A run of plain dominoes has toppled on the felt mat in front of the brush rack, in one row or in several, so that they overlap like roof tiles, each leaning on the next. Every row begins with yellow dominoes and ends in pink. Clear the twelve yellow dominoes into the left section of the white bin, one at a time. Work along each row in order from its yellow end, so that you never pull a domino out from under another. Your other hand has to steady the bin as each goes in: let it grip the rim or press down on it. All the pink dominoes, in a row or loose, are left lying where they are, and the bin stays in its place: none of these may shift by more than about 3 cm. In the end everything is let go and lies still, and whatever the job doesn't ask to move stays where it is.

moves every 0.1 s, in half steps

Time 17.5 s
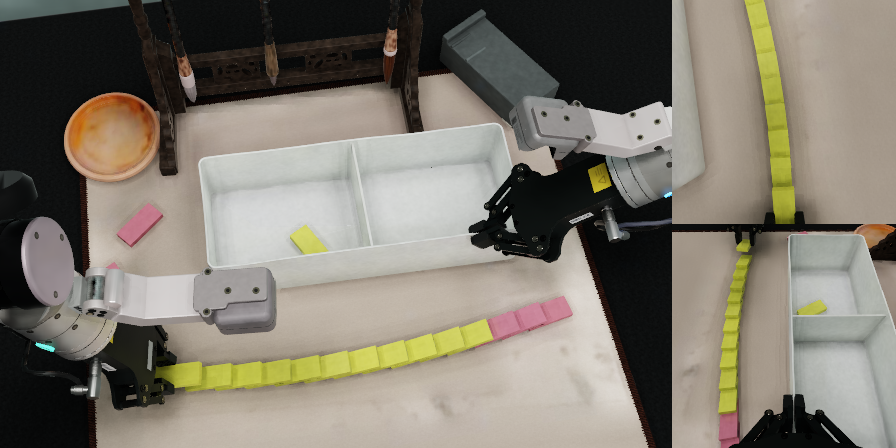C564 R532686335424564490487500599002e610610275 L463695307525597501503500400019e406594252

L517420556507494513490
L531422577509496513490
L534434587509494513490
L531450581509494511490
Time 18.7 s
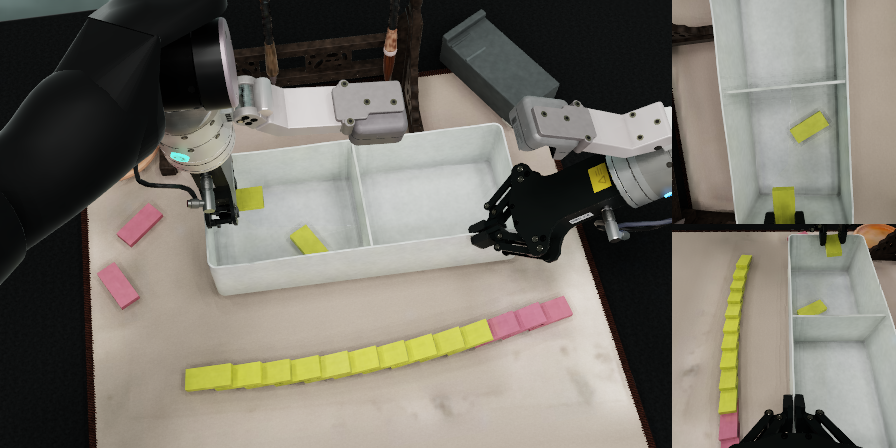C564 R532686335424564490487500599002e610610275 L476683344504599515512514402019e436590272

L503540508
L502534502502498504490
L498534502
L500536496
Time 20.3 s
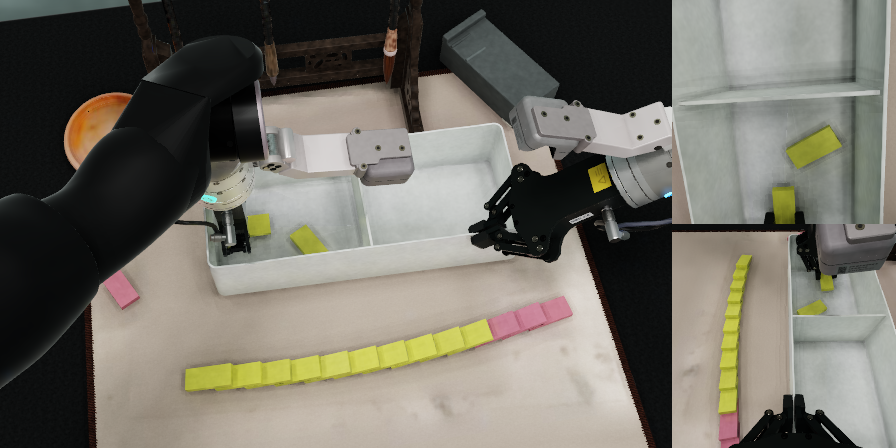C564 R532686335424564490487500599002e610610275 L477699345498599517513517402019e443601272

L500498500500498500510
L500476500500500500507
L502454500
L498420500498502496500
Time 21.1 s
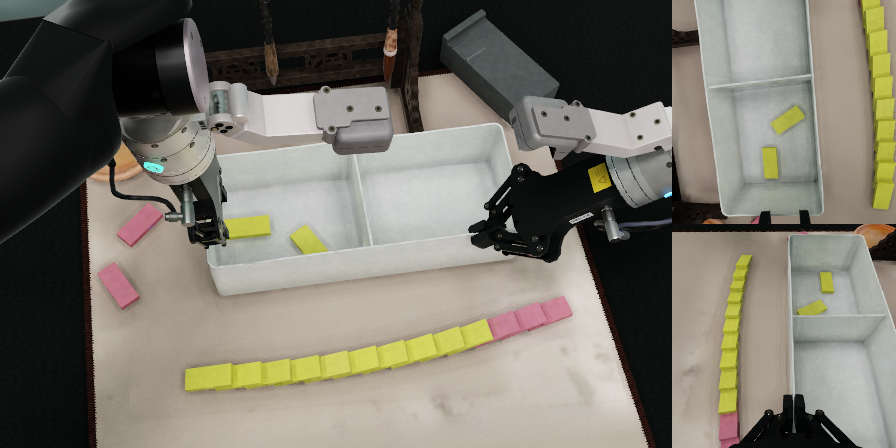C564 R532686335424564490487500599002e610610275 L474677336509599511510511401029e426588268

L476496434495504490500
L476514432493504489500
L480522432493504489500
L480530436495504490500
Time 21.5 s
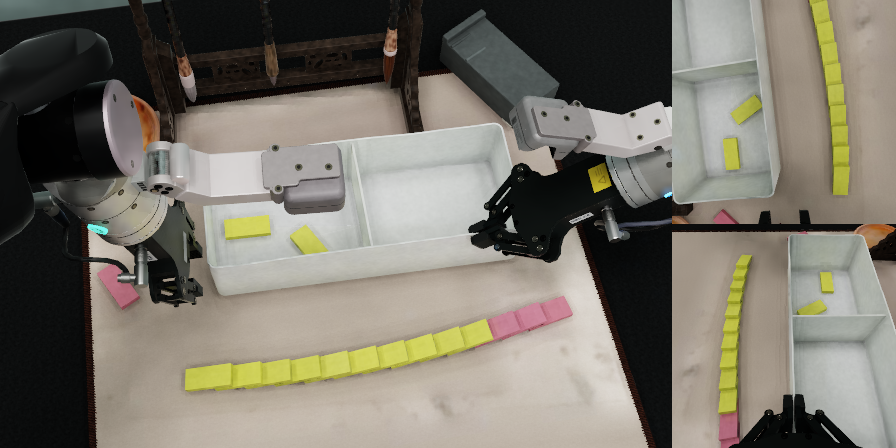C564 R532686335424564490487500599002e610610275 L470680323516598507507506400029e414589260

L483530438493504489500
L488520459495502493500
L489518469496500496500
L491518469496502496500
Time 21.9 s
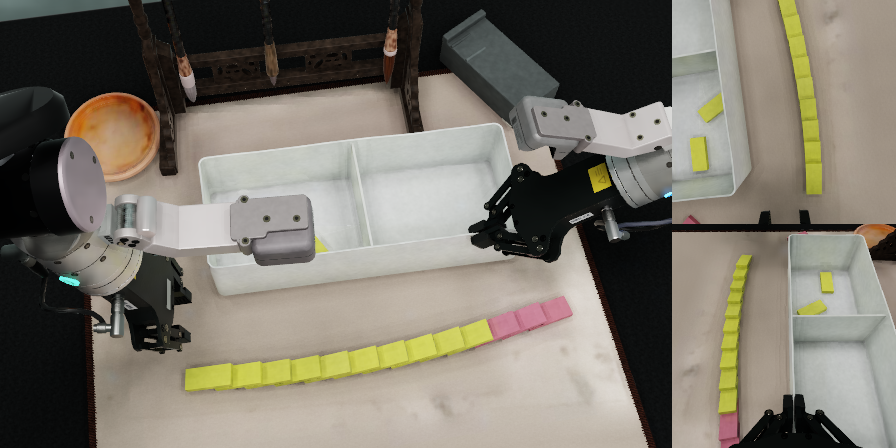C564 R532686335424564490487500599002e610610275 L468683315521598505505504400029e408591255

L489520469496502496500
L490516475498500496500
L492514479496500496500
L496510482
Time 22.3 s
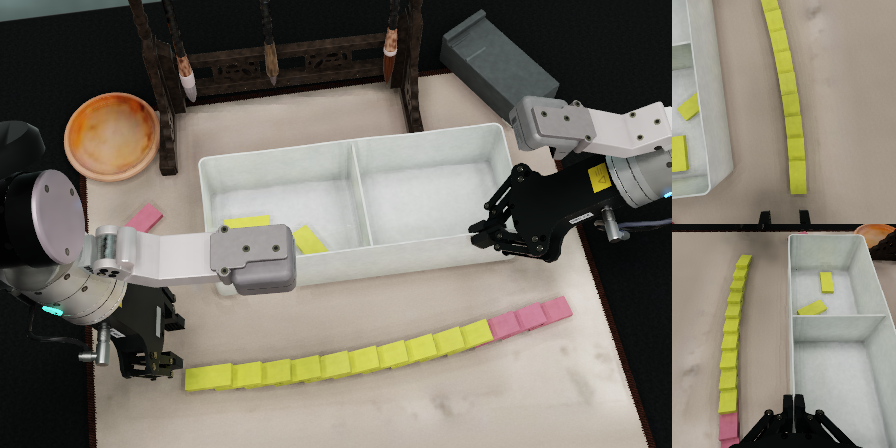C564 R532686335424564490487500599002e610610275 L466687310524597503504502400029e405592252

L495508484
L495510486498500498500
L493510485
L493510485
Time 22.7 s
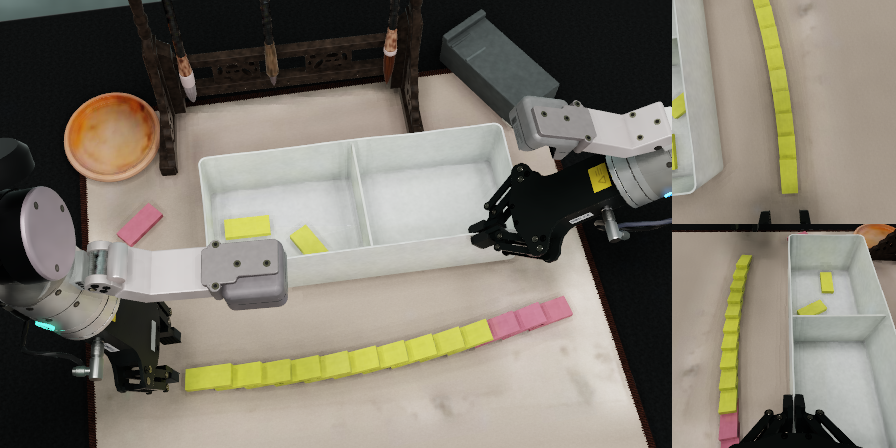C564 R532686335424564490487500599002e610610275 L465688308526597502504501400029e404593250

L497506490
L498502496
hold
hold
L508520499498500500508
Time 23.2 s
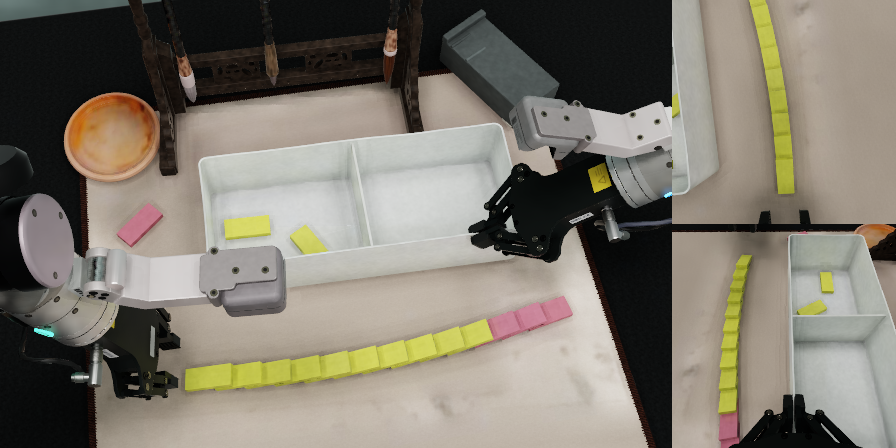C564 R532686335424564490487500599002e610610275 L465689307526597502504501400030e404594250

L514534499498500500508
L516534495498500500505
L512528497
L508524499
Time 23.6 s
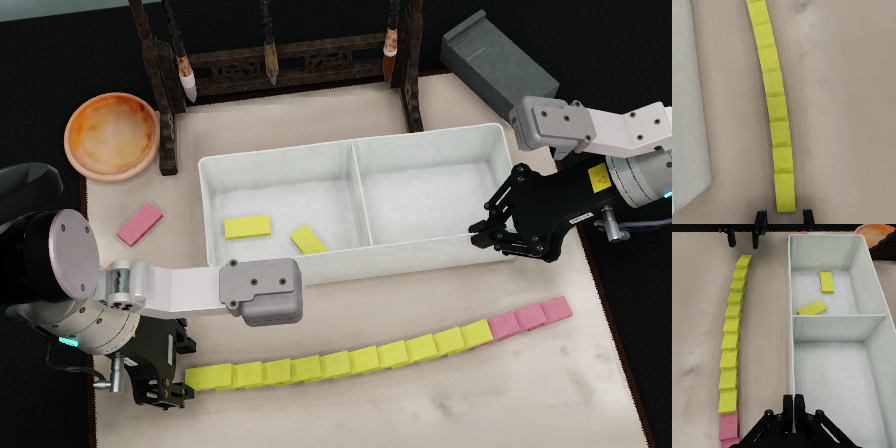C564 R532686335424564490487500599002e610610275 L468695307526597501504500400036e406597252

L506520499
L506518499
L506516499
L504516498
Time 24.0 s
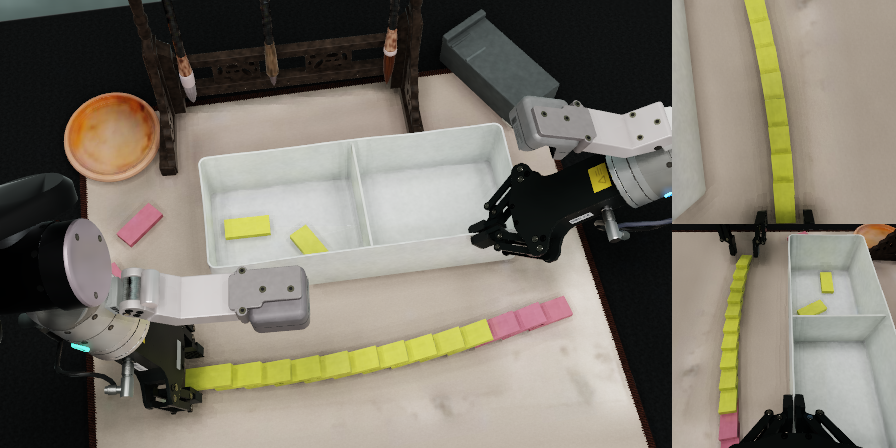C564 R532686335424564490487500599002e610610275 L469698307526597501504500400036e407598252

L504516498
L504514498
L502508498
hold
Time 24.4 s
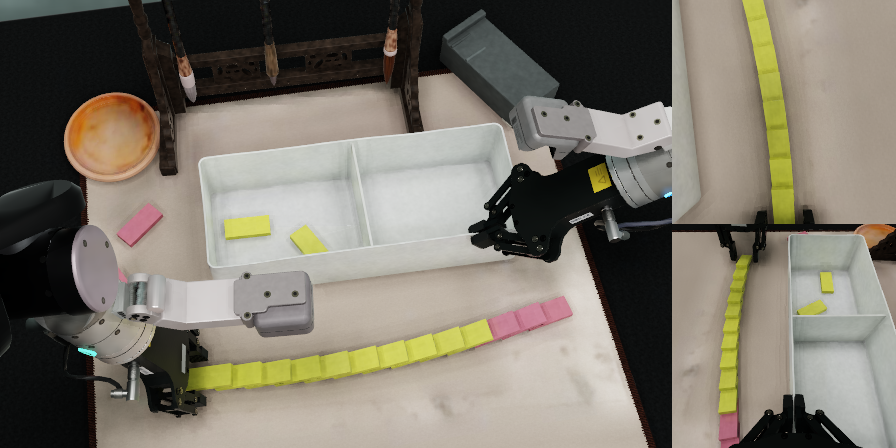C564 R532686335424564490487500599002e610610275 L470700307526597501504500400036e408599253

hold
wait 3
L502500500500500500474
L502500500500500500474
L500500500500500500483
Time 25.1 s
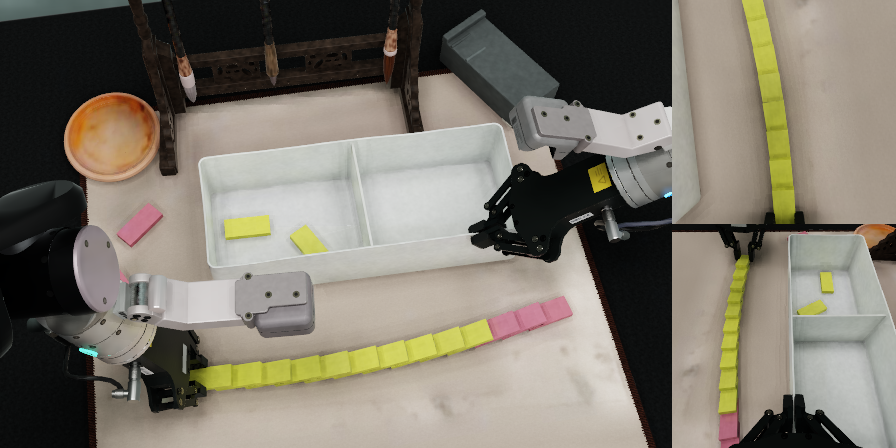C564 R532686335424564490487500599002e610610275 L470700307526597501504500400019e408600253

L500500500500498500491
L500500500500498500491
L500500500500500500491
L500478500
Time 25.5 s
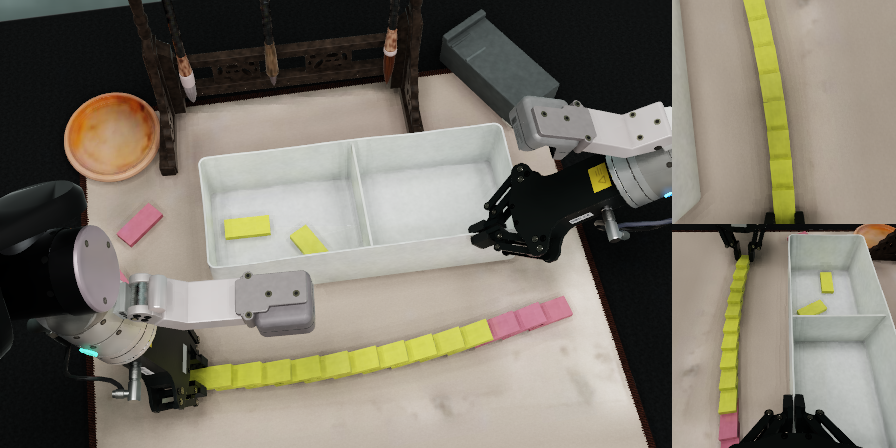C564 R532686335424564490487500599002e610610275 L470700306526597501504499400019e408599253

L500456502
L504430526506498505490
L508414545509494511490
L518420568509494513490
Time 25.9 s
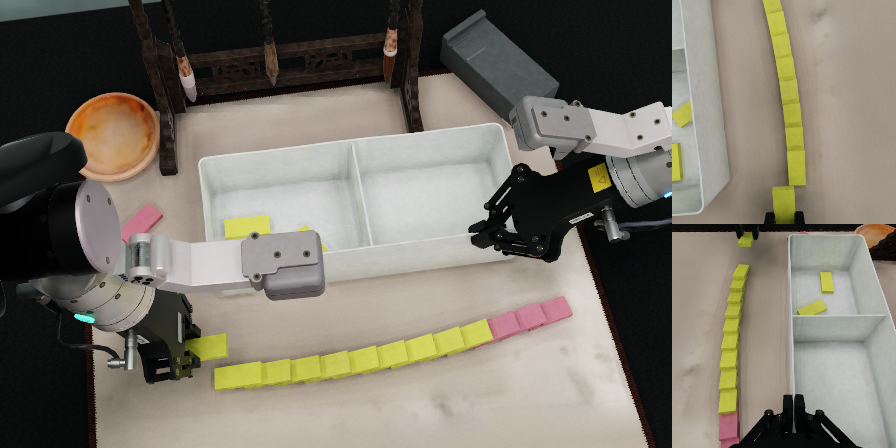C564 R532686335424564490487500599002e610610275 L470687312520598504507502400019e409593255

L525432582509496513490
L521450584509496511490
L519462578507496509490
L514472566505496508490
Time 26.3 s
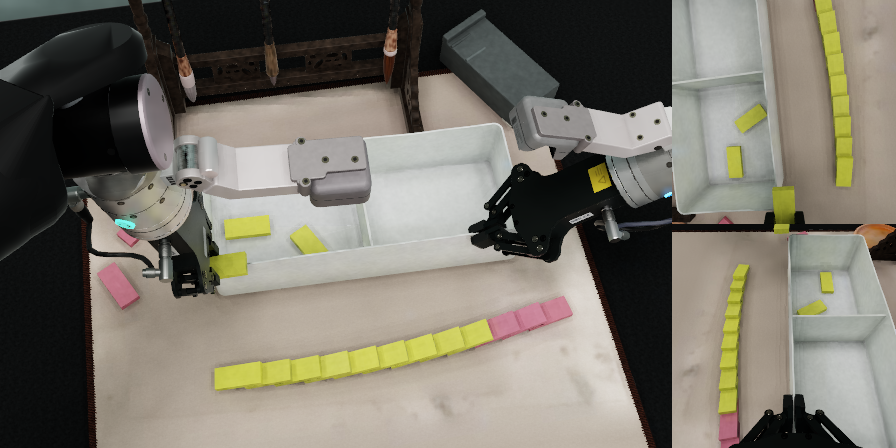C564 R532686335424564490487500599002e610610275 L474678327513599509510507401019e419589264

L516486568507496509490
L516498572507496511490
L514504564505496510490
L512530547503496508490
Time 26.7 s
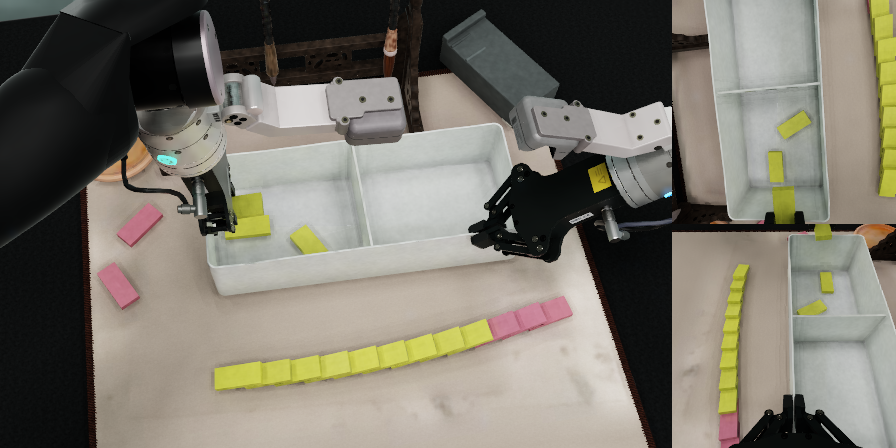C564 R532686335424564490487500599002e610610275 L477677339507599513512512401019e430588270

L509552537503496508490
L508558527503498508490
L507534515503498506490
L502528504
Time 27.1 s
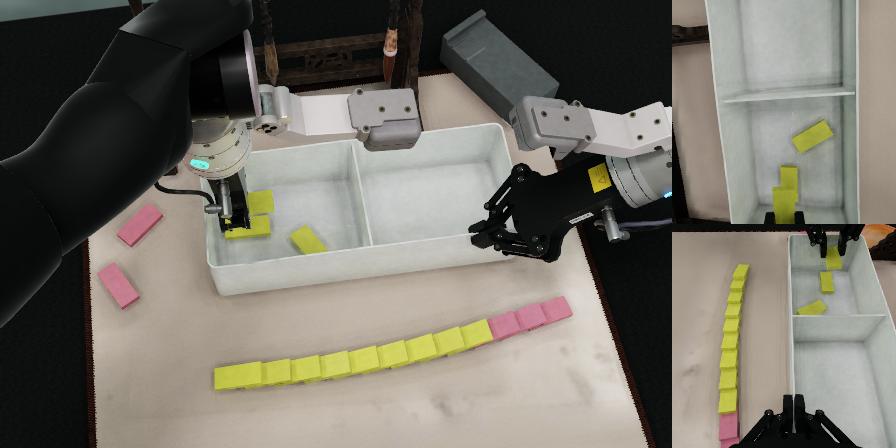C564 R532686335424564490487500599002e610610275 L478687345501599516513515402019e439594272

L500530502
L500534500500500504490
L500528500
L502522500502500502490
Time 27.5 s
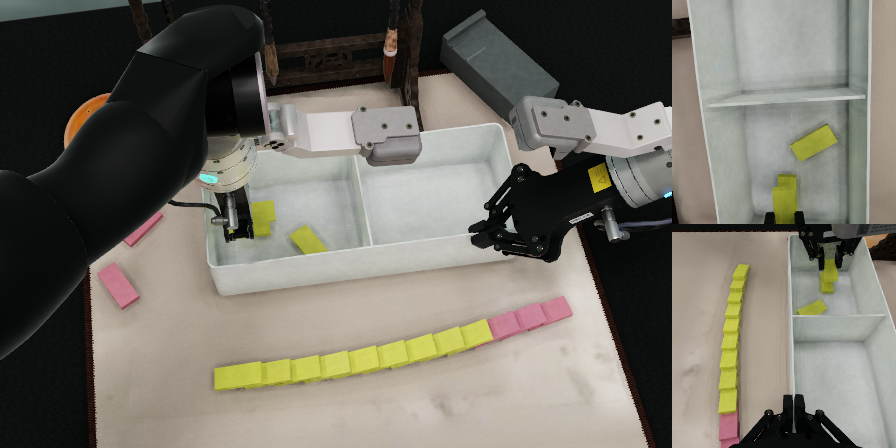C564 R532686335424564490487500599002e610610275 L478693345499599516513516402019e442598272

L500516500
L500514498
L500514500502498502490
L500516502
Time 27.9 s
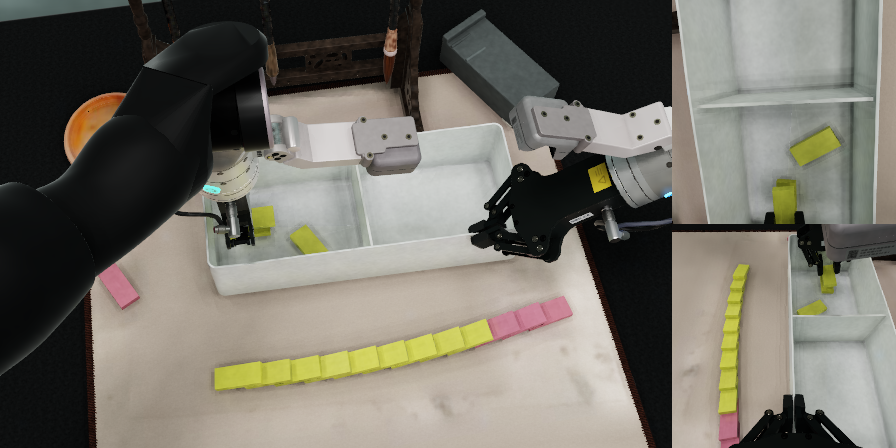C564 R532686335424564490487500599002e610610275 L478696345498598517514517402019e442599272

L502514500
L500506500
hold
hold
hold
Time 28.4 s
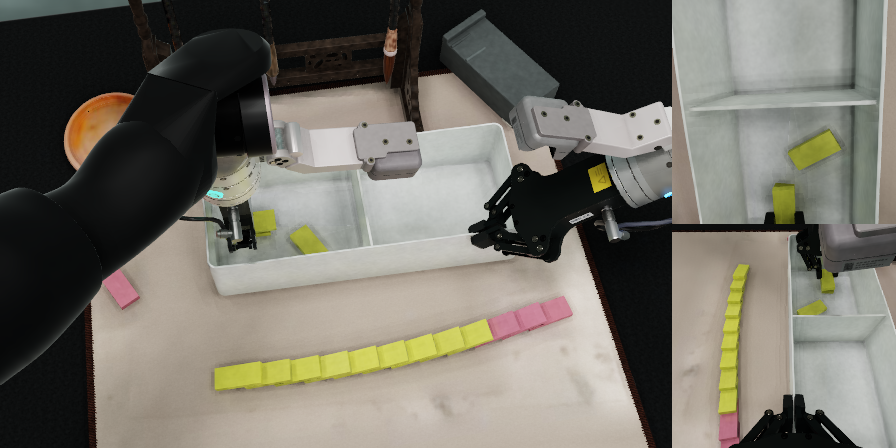C564 R532686335424564490487500599002e610610275 L478697345498599517514517402019e443600272

L500498502500500500514
L500498502500500500510
L500476500500500500507
L500456500
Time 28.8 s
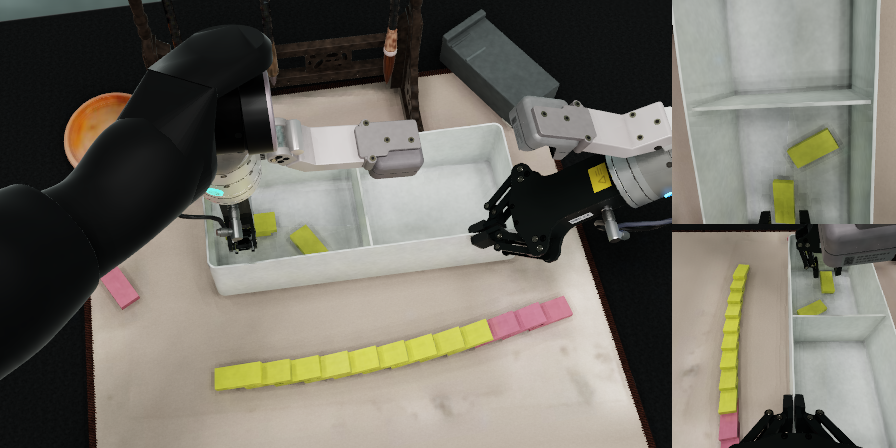C564 R532686335424564490487500599002e610610275 L478696345498599517514517402028e443599272

L497426494498502496500
L496408482495504490500
L491424463495504488500
L487452447495504488500
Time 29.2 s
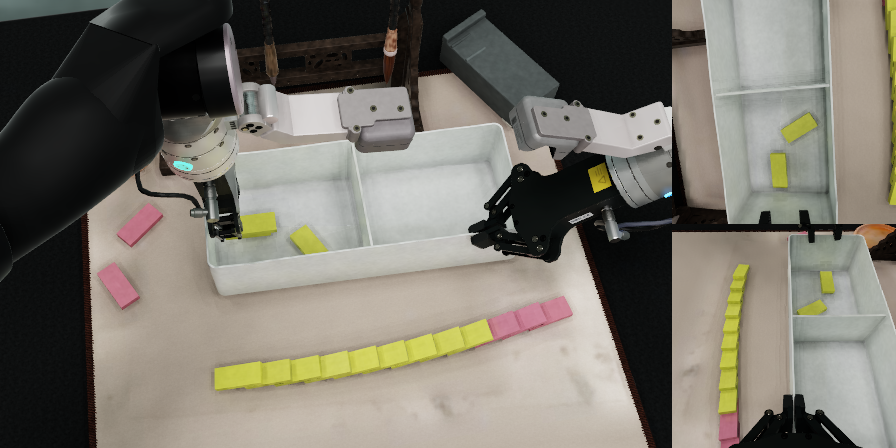C564 R532686335424564490487500599002e610610275 L477680339505599513512513402028e431590270

L487472441495504490500
L487484441495502490500
L488498435495502488500
L486504434495504488500
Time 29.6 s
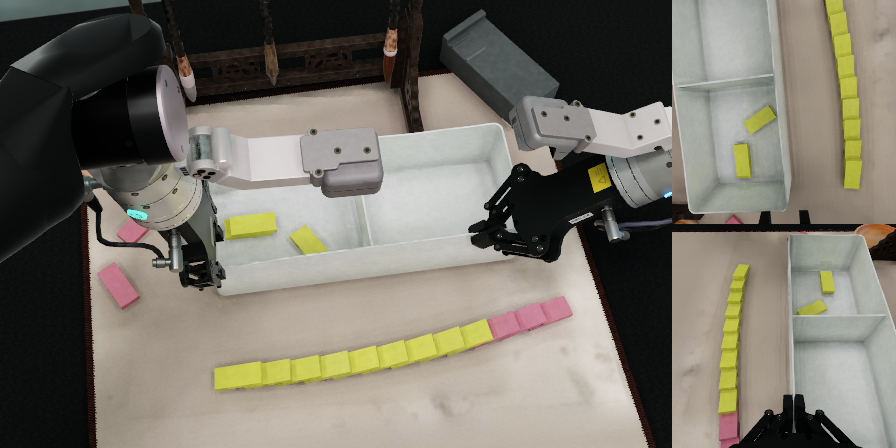C564 R532686335424564490487500599002e610610275 L474678326512599510510509401028e418589263

L486510431493504489500
L488512433493504489500
L489514441495502490500e457520460
L493508461497502492500e470518471
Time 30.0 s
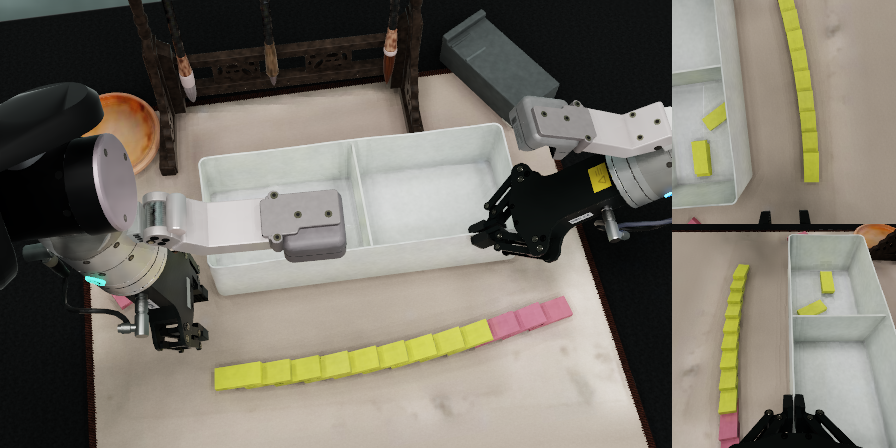C564 R532686335424564490487500599002e610610275 L472681314519598506508504400028e409591256

L498516472497502494500
L502522480497502494500
L500524482496500496500
L499520486496500496500
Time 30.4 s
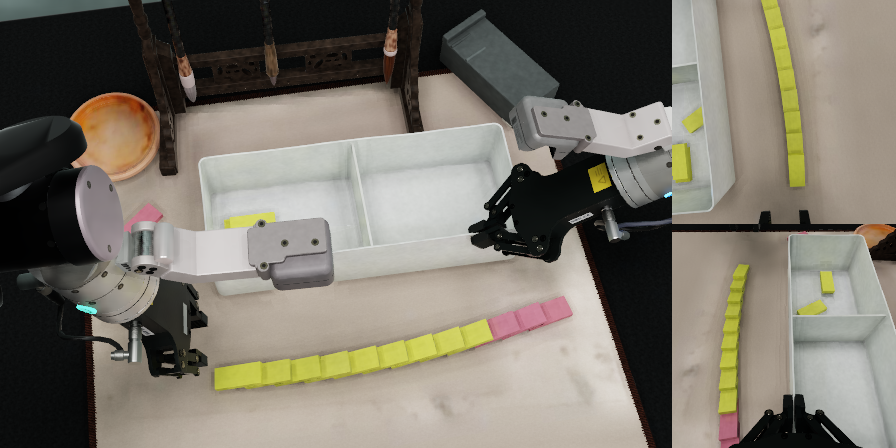C564 R532686335424564490487500599002e610610275 L472684310522597504507502400028e407593254

L501516488
L499514490498500496500
L499512490
L499512490
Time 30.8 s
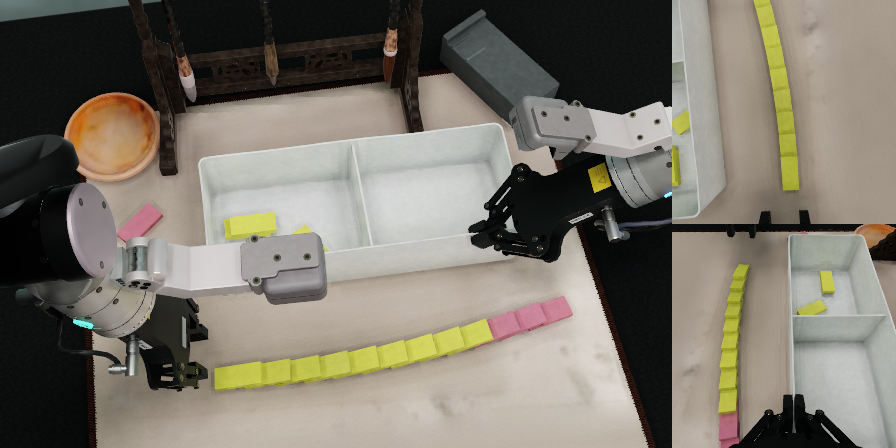C564 R532686335424564490487500599002e610610275 L472687308525597503506501400028e406595252

L501512490498502498500
L499510492
L498506496
hold
